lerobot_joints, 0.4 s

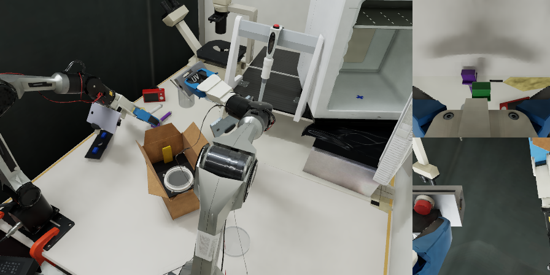R joints 5 106 -80 87 57 -167, 485 8 291, 46 87 -19, -86 39 -32, 33. L joints -7 98 -62 1 31 -45, 459 235 63, 48 -11 -87, 10 99 -8, 24. Camera -208 -416 820, 63 35 -69, 48 -88 -1
{"right_j1.pos": 4.7, "right_j2.pos": 105.7, "right_j3.pos": -80.4, "right_j4.pos": 87.1, "right_j5.pos": 56.9, "right_j6.pos": -166.7, "right_grip.pos": 23, "left_j1.pos": -6.8, "left_j2.pos": 97.6, "left_j3.pos": -62.3, "left_j4.pos": 1.0, "left_j5.pos": 30.8, "left_j6.pos": -44.6, "left_grip.pos": 17}

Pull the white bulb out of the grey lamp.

{"right_j1.pos": 4.7, "right_j2.pos": 105.7, "right_j3.pos": -80.4, "right_j4.pos": 87.1, "right_j5.pos": 56.9, "right_j6.pos": -166.7, "right_grip.pos": 14, "left_j1.pos": -3.1, "left_j2.pos": 99.7, "left_j3.pos": -60.1, "left_j4.pos": 12.9, "left_j5.pos": 25.3, "left_j6.pos": -55.2, "left_grip.pos": 8}
